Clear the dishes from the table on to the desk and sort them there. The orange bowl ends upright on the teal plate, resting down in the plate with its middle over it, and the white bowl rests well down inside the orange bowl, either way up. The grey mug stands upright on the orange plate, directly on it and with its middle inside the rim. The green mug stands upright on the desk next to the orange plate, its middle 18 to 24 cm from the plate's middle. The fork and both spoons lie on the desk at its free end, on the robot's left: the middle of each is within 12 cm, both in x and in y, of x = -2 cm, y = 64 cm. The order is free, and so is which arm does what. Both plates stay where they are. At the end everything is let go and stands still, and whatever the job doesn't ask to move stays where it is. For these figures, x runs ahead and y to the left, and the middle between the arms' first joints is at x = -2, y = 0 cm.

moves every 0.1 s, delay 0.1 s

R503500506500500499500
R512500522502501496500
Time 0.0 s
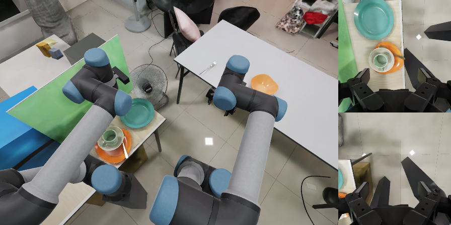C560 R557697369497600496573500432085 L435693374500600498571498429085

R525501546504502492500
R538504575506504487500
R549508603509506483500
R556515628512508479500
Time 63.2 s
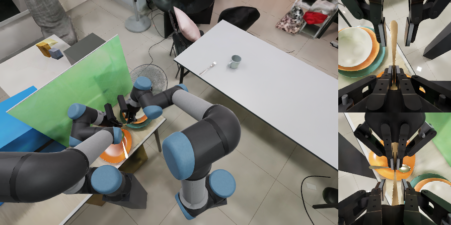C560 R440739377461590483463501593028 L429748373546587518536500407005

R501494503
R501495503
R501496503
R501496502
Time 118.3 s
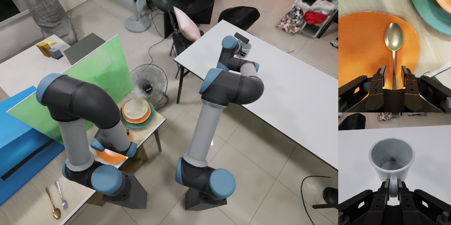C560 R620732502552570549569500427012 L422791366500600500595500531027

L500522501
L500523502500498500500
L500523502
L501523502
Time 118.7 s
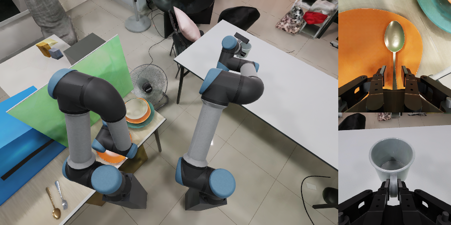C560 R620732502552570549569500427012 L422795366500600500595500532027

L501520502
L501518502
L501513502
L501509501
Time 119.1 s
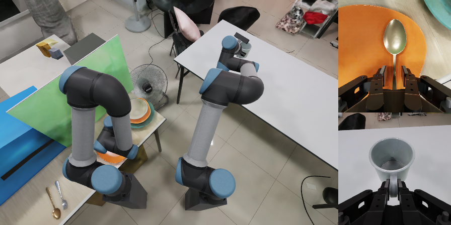C560 R620732502552570549569500427012 L422800366500600500595500533027

L501506501
L501503501
L501502501500500500472
L501502502500500500472
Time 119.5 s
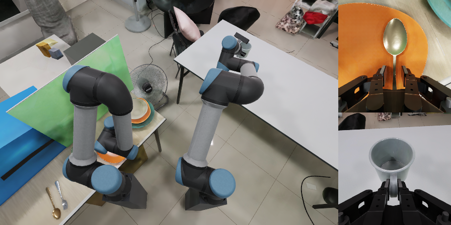C560 R620732502552570549569500427012 L422801366500600500595500533027

L501502502500500500472
L501502502
L501501501500500500482
L500501501500500500495
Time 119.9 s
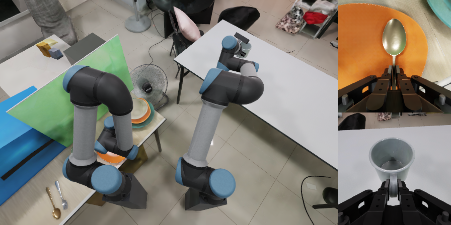C560 R620732502552570549569500427012 L422801366500600500595500533005

L500501501500500500494
L500501501500500500494
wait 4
L500489500
L500476500
L501453500
L500433500
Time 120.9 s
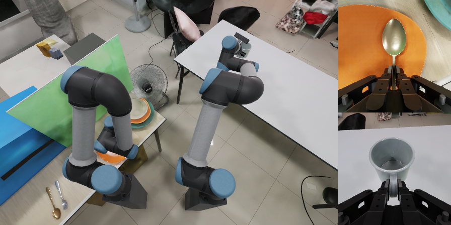C560 R620732502552570549569500427012 L422799366500600500595500533006

L500418500
L500410499
L500429498
L500438498
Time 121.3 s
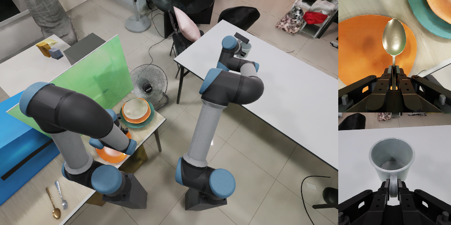C560 R620732502552570549569500427012 L422779367500600500595500533006

L500446498
L500461499
L500473500
L501484501
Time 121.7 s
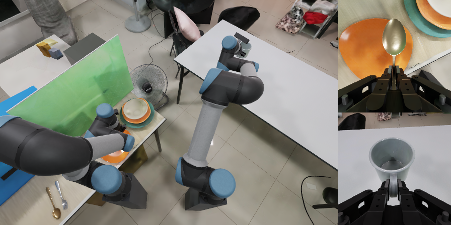C560 R620732502552570549569500427012 L422768366500600500595500533006

L501491501
L501496501
hold
hold
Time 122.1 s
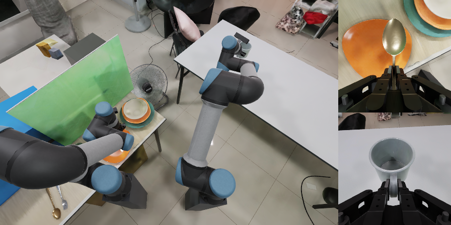C560 R620732502552570549569500427012 L422765366500600500595500533006

L501502502
L501502502
L501502502
L501502501
L501502501
L501502501
L500502501
L500502501
L500502501
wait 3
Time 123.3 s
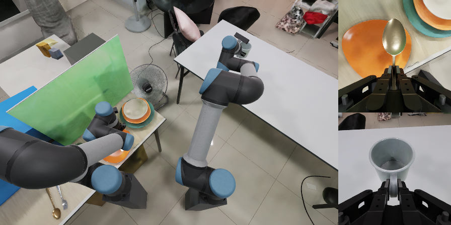C560 R620732502552570549569500427012 L422765366500600500595500533006

hold
hold
hold
hold
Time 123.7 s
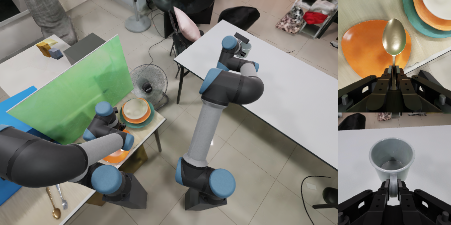C560 R620732502552570549569500427012 L422765367500600500595500533006

hold
L498500499
L491501499
L480503498500498500494
L466505496
L451507493501496499494
L438509488501495499494
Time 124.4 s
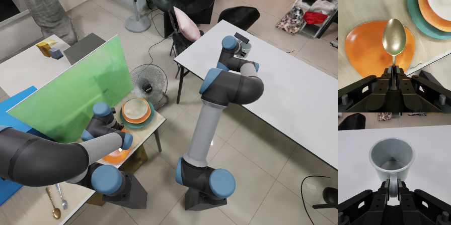C560 R620732502552570549569500427012 L417766366500600500594500534006

L426510482502494499494
L416512473502493499494
L409513463502492500494
L405515452502492500494
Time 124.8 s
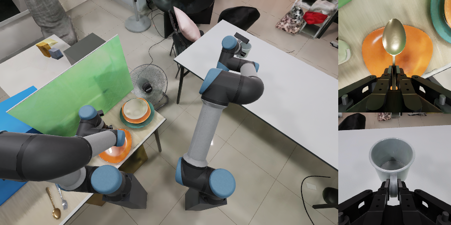C560 R620732502552570549569500427012 L401768363501600501592499538006

L404516440502491500494
L406517429503491501494
L410517418503491501494
L418517410503491501494
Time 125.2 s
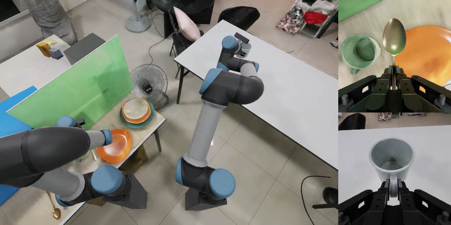C560 R620732502552570549569500427012 L374773348501600503589498545006

L427517403502491502494
L438516400502492502494
L450516401501492502494
L461515405501493502494
